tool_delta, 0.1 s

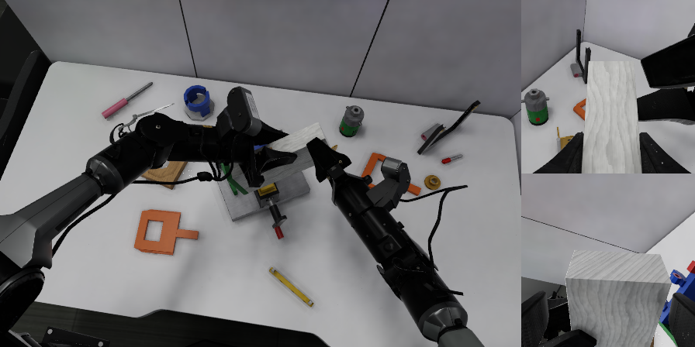R 107 602 278, -44 23 87, 40 91 -4, 81. L 41 604 297, 90 42 15, 23 -15 -96, 35. Camera 870, 0 92 38, 100 0 0

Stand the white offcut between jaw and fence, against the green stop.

R514517481487509491499 L484474518505488501465
